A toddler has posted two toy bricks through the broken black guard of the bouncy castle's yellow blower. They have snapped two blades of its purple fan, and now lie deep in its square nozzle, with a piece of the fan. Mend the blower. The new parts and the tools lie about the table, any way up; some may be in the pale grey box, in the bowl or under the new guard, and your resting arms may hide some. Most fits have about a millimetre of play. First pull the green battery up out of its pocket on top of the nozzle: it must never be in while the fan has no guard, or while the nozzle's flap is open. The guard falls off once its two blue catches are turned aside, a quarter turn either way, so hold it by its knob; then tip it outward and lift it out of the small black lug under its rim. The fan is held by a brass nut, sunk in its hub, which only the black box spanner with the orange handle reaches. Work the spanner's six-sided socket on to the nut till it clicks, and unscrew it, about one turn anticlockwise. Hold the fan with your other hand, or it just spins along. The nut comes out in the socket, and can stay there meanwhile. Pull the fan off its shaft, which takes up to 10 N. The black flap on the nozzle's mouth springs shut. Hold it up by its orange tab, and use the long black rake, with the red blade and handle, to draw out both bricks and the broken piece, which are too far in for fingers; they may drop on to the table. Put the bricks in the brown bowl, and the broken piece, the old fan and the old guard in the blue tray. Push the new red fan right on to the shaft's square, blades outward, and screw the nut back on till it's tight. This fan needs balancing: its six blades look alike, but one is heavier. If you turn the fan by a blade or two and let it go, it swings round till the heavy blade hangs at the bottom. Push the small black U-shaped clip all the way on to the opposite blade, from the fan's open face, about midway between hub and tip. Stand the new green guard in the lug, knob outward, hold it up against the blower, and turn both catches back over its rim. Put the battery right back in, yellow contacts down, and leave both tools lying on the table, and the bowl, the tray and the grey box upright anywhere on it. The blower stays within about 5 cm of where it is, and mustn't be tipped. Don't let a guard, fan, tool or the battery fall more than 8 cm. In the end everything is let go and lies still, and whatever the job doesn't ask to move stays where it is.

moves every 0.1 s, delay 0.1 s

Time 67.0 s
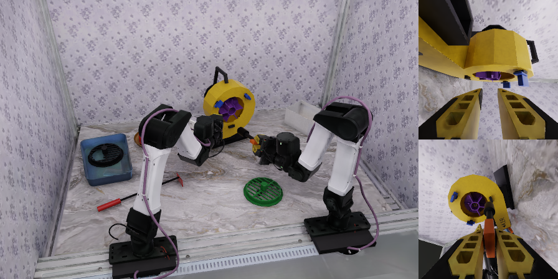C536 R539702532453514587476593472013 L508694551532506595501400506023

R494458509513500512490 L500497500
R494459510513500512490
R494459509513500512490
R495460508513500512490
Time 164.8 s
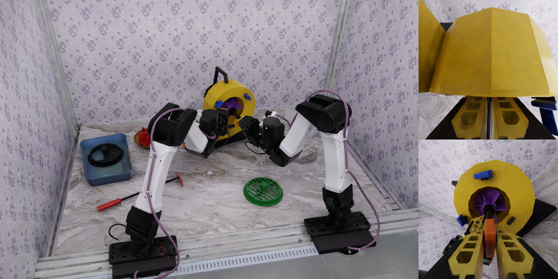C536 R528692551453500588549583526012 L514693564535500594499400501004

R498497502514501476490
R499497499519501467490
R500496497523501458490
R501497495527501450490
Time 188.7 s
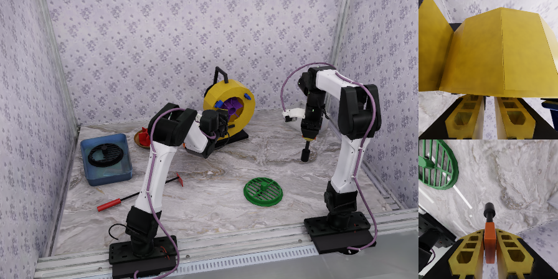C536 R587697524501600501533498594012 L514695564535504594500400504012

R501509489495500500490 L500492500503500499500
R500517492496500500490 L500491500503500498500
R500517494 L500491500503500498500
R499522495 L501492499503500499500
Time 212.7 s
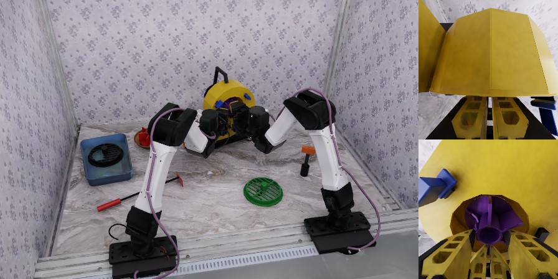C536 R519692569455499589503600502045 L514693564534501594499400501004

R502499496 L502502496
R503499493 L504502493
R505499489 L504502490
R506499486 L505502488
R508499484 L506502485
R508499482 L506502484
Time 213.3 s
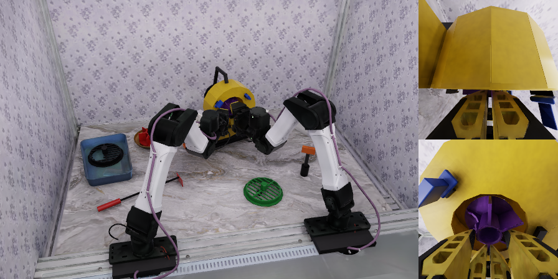C536 R520692568455499589502600503045 L515693563534501594499400501004

R510499479 L508502480
R511499476 L509502478
R513499473 L511502474
R513498471 L512501473
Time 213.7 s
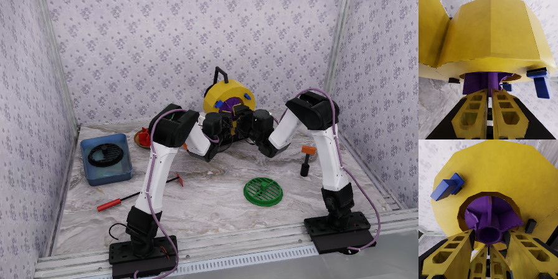C536 R522692562454498589502600503045 L518693557533501594500400501004

R513498472 L511501474
R512497475 L510500477
R511494479 L508497480
R508492484 L506495486
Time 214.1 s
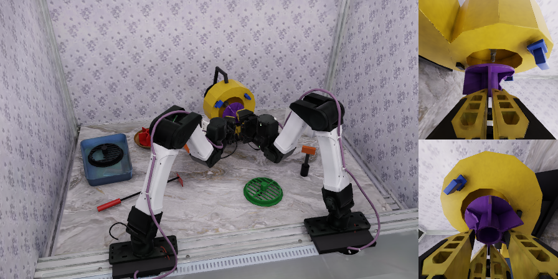C536 R525694556454500589502600501045 L521695551533503594499400503004

R507492486 L505495487
R507492486 L505496488
R508492485 L506496487
R509492485 L506496487
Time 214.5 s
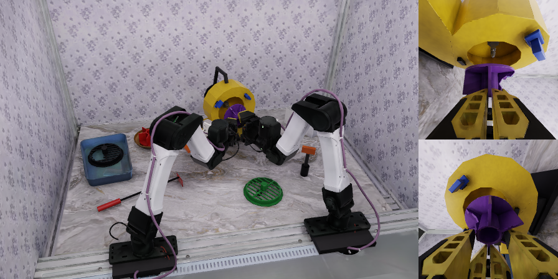C536 R527694553454500589502600501045 L522694548533503594499400503004

R509492486 L506496487
R508492487 L505496488
R507492490 L503496490
R505492492 L502496492
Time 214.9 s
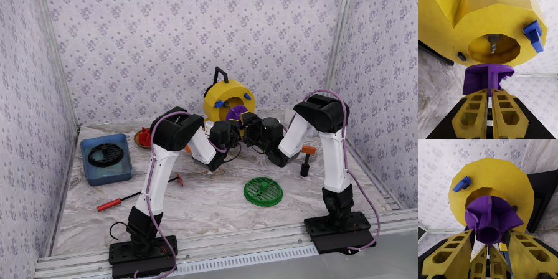C536 R528694551454500589502600501045 L523694546533503594499400503004

R505492493 L501496494
R505492493 L502496494
R505493493 L502496494
R505492493 L502496494
R505492493 L502496494
R505493493 L502496494
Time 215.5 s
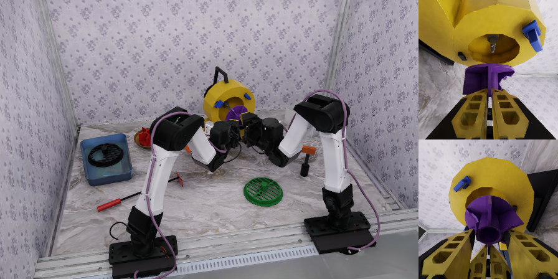C536 R528694551454500589502600501045 L523694546533502594499400503004

R506492494 L502496495
R505492494 L503496496
R505493494 L503496496
R505493494 L503496496
R505493493 L503496496
R505493493 L503496496
R505492494 L503496496
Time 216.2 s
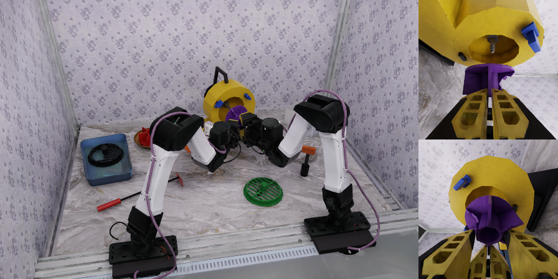C536 R527694551453500588502600501045 L523694546533502595499400503004

R506493494 L503496496
R506493495 L503496497
R506493495 L503497498
R507493495 L503497498
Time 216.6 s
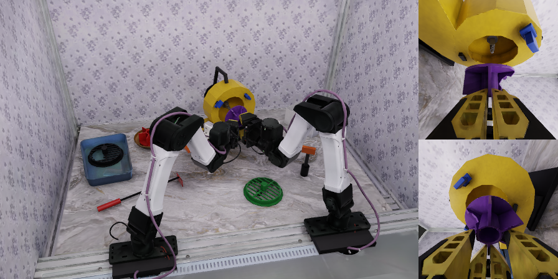C536 R527693550453500588502600502045 L522694545532502595499400502004

R507493495 L503497498
R507493495 L503497498
R506494495 L503498498
R506494495 L503498498
R505495496 L502499499
R504496497
R504496497
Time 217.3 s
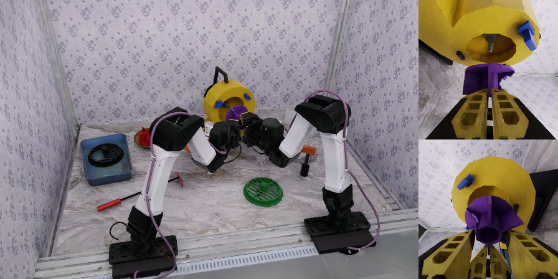C536 R528693550453499588503600502045 L523693545533501595499400501004

R504496497
R504497497501501500525
R504497497501501500525
R504497497501501500522
R504500498 L501498501
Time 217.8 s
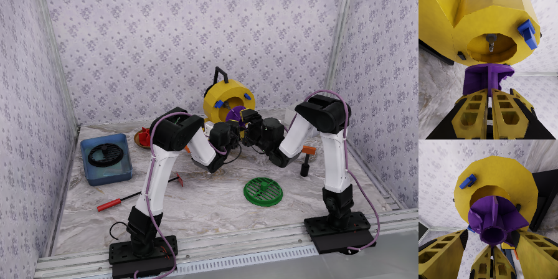C536 R528692550454498589503600503069 L524693544533501594500400501004

R504500497
R503500497 L499502502
R509500484 L499502502
R515500472 L499502502
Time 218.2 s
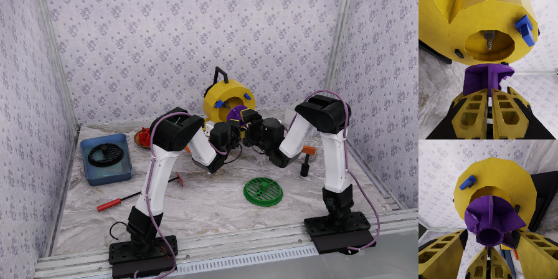C536 R529693549454499589504600503069 L524693544534500594500400500004

R520497461 L499502502
R519486459503500503500 L499502502
R511483469504500505500 L499501502
R506482482505500505500
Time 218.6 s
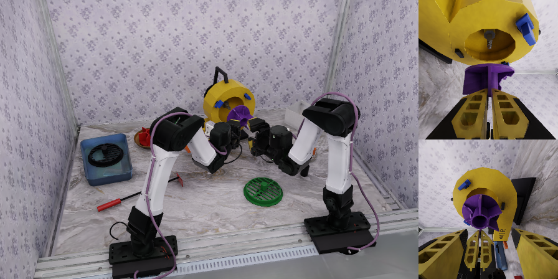C536 R536696538455504589507600499069 L524693544534500594500400500004

R502484492504500505500 L491500490
R501486494504500504500 L481498478
R500487494503499504500 L482498479
R500486494503499504500 L479495477499500499497
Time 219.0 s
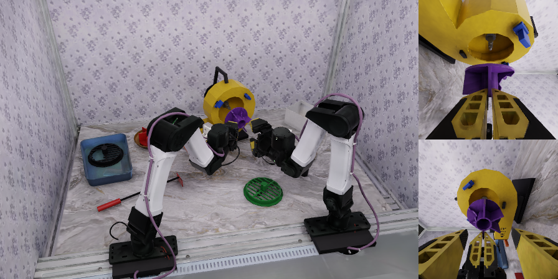C536 R536695538456503590507600500069 L520693539534502594501400502004

R499487493503499504500 L477495476
R499488493503499504500 L475499475498499500497
R499489494503499504500 L470499479495497501497
R499489494503499504500 L465499483491496502497
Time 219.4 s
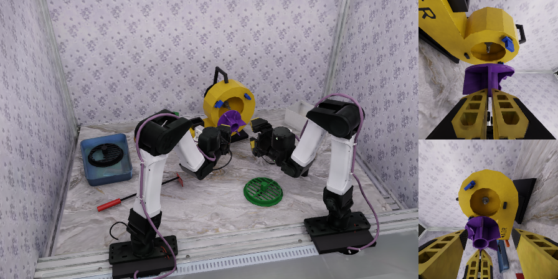C536 R536695538456502590506600500069 L514690531535502594501400501004

R499489494503498504500 L461505485488495504497
R499490494503498504500 L456514488482493507497
R499490494503498504500 L456525490477493510497
R499490494503498503500 L461534491475494510497
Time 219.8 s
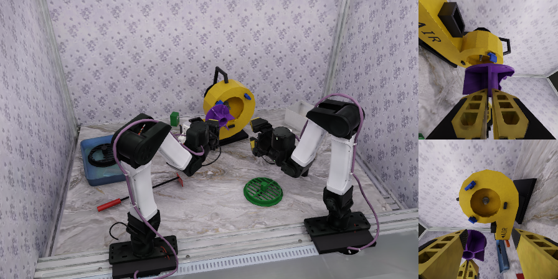C536 R536694538457502590506600501069 L501681527529506596500400506004

R494493493503497499500 L460538490473494511497
R489495491504496495500 L458541489471494512497
R487496491505496494500 L462539489472494511497
R482499491505495489495 L461531489473493511497
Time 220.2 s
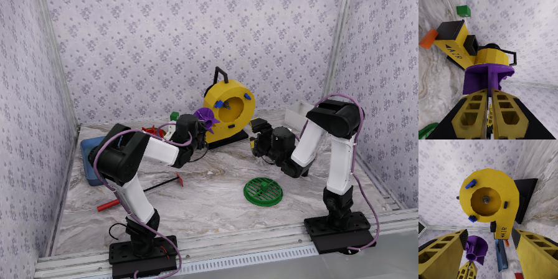C536 R535694537455502589510599503069 L488684524521525595506403524004

R478501492506495486495 L461523490474494510497
R478503493506495486500 L463518491477494508497
R476506494505495483500 L460516489477493508497
R476510494505495481500 L459518486475494509497
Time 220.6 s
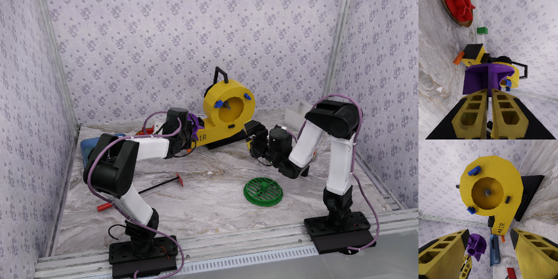C536 R530695534451502587522597510065 L476685522512542590509409541004

R477509495504496482500 L463517486476495509497
R476511495504495481493 L460515484476495510497
R476512494504495480493 L459515482475496510497
R478512495504496482500 L462515483477496510497
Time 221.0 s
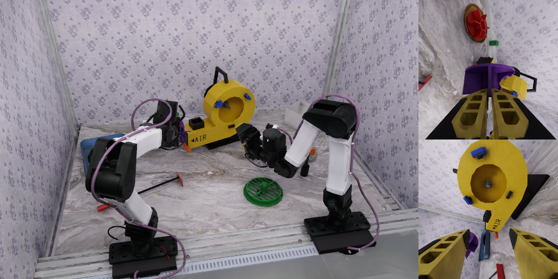C536 R524696533448506585536592515060 L465686521505555583510417555004

R477513494504495481500 L461514482476496510497
R476514494504495480500 L460516481474496510497
R478512494504496482500 L463516482475496509497
R477512493504496481493 L460519483474496508497
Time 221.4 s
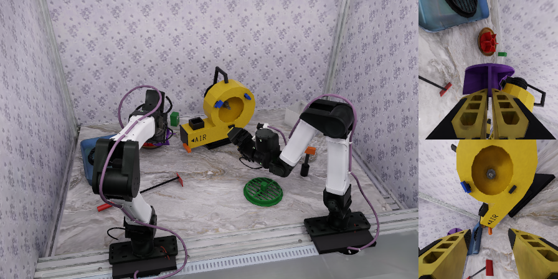C536 R517698531445511583552583523058 L451683518493568573510428568004

R478514493504496480493 L459521482472496507497
R479513494504496481500 L460520484473496506497
R479513494504496481500 L460518487473496504497
R479514494504496481500 L461518488473497502497
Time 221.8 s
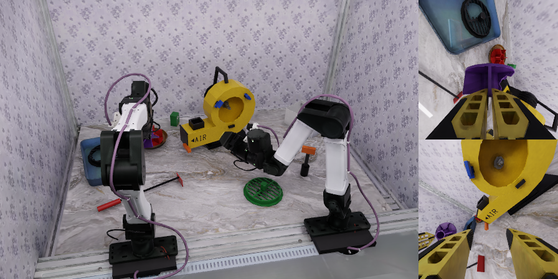C536 R512701530444517581564571529051 L438684517486578560509440580004

R478513494504496481500 L458517489472496501497
R479514494504496481492 L458518491473496499497
R480514494504496481492 L460518493473497496497
R480514493504496481500 L461519495473497494497
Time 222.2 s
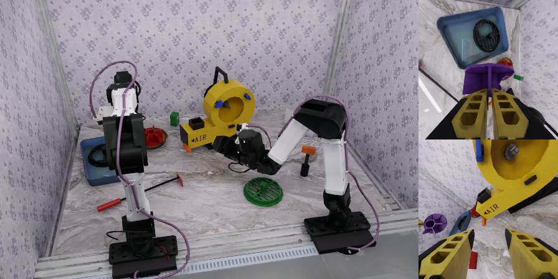C536 R506703529444522580573558535044 L424683520481587546502453588004

R485512494502497485500 L475519491477498494497
R485512494502497485500 L477520490476498493497
R484512494503497484500 L476520489475497492497
R480513493503496482500 L466519495474496491497
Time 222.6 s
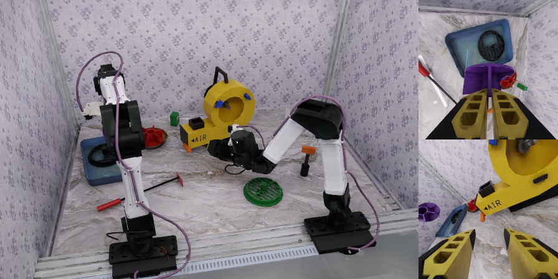C536 R502705527445527579579546540044 L413683525483592536497463593004

R484511494502497486500 L475522488476497492497
R483512493503497484493 L489539480473499490497
R481515493504496481493 L500552476471500488497
R481514493503496483500 L502551478472500488497
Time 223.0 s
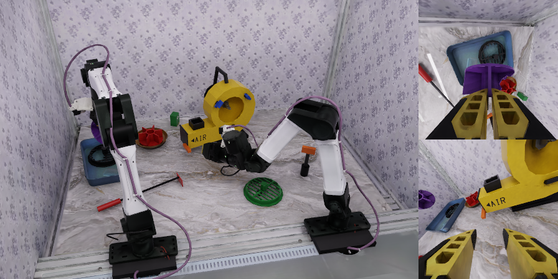C536 R496707526446531578583533544037 L405687528486596524492475596004

R478515493504496480500 L501541479477500490497
R478517494505496478500 L502525478482500493497
R482515495504497481500 L504515477486500494497
R487516499503498485500 L504513479487500495497
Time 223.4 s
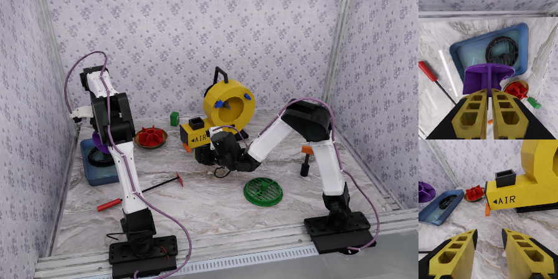C536 R489710525448536577585516550037 L404693528489598516492483598004

R492515505502500489500 L504515479487500495497
R491514509501501492500 L504515479486500495497
R491512508501501493500 L504515479486500495497
R492509507501501495500 L504515479486500495497
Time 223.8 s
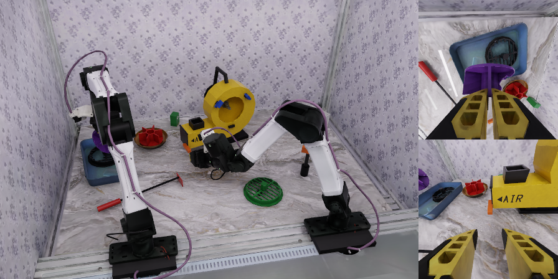C536 R486713526450539578586507551037 L404693528489598516492483598004

R493508507501502496500 L504516479487500495497
R494508508500502496500 L504517479486500495497
R495508509500502496500 L504516480487500495497
R496508509500502496500 L504515481488500496497
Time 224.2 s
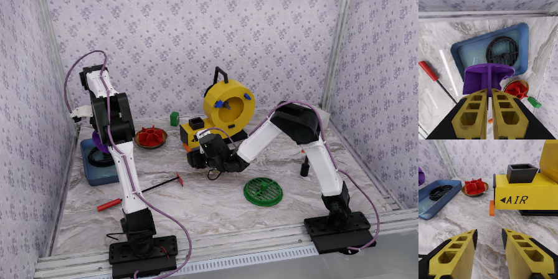C536 R484714528451539578586504551037 L404693527490598515492484598004

R498507507500502497500 L504514481488499496497
R499507504500502498500 L503514481488499496497
R500506503 L504514481488499496497
R500505503 L504514481489499496497
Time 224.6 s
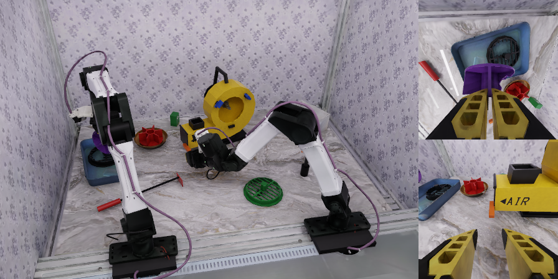C536 R483715529452539578586503551037 L404693527490598515492484598004

R499505502 L504514482489499496497
R499505502 L504514482489499496497
R499505502 L503514482489499496497
R499505502 L503514482488499496497
R499505502 L503514482488499496497
R499504502 L504514482489499496497
R500502501 L504514481489499496497
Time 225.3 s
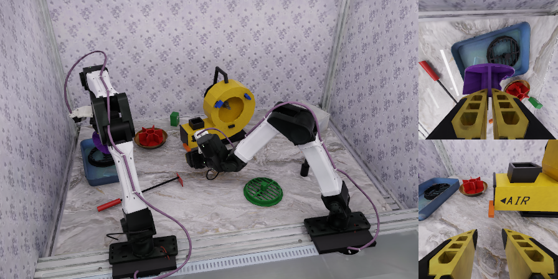C536 R483716529453540579586502550037 L404693527490598515492485598004

L504514481489499496497
L503514481489499496497
L503514481489499496497
L504514481489499496497
L504514481489499496497
L504514482489500496497
L504514482489500496497
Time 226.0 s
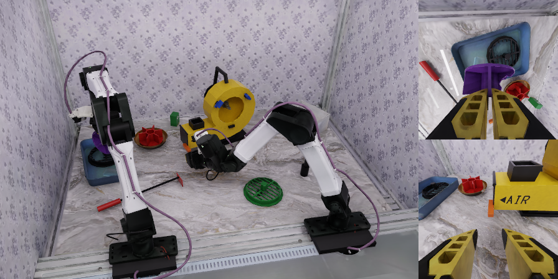C536 R483716529454540579587501550037 L404693527490598514492485598004

L504514482489500496497
L504514482489500496497
L504514482489500496497
L504513482489499496497
L504511485491499497497
L504506488493500498497
L503502491496500498497
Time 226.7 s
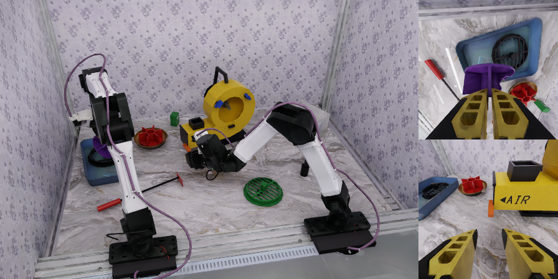C536 R483716529454540579587502550037 L404696525493599509491491599004

L503502492496500499497
L503502492496500499497
L503502493496500499497
R495503509500501500500 L505512493495498499497
R491506518501502499500 L507523494495497499497
